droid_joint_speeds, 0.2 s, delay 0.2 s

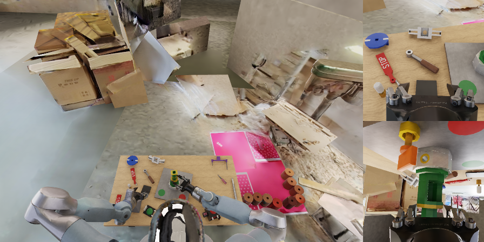R joints -20 43 -54 95 -134 -11 -6, 502 18 471, 62 74 -27, -78 62 -7, 50. L joints 139 30 -56 -121 -95 -18 -37, 434 229 451, 68 -18 -71, -26 -97 0, 76. Camera -59 1 1676, 68 -3 -74, -1 -100 2

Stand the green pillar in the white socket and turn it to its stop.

[-0.23, 0.21, 0.04, 0.18, -0.10, 0.17, -0.88, 0.62, 0.00, 0.00, 0.00, 0.00, 0.00, 0.00, 0.00, 0.26]
